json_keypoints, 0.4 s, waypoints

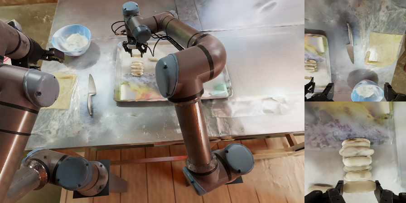R 664 62 84, 0 -1 -100, 17 99 0, 58. L 373 371 405, 46 2 -89, 1 100 3, 87. Camera -108 19 927, 47 -3 -88, -8 -100 -1
{"right": {"points": [663.7, 62.8, 203.8, 657.5, 23.9, 84.0, 670.5, 100.4, 83.6]}, "left": {"points": [318.6, 368.1, 511.7, 374.0, 424.3, 406.6, 372.6, 317.0, 403.3]}}

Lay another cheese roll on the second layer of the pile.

{"right": {"points": [648.3, 64.4, 179.8, 645.4, 44.5, 59.9, 651.8, 83.0, 59.8]}, "left": {"points": [318.6, 368.1, 511.7, 374.0, 424.4, 406.6, 372.7, 316.9, 403.3]}}
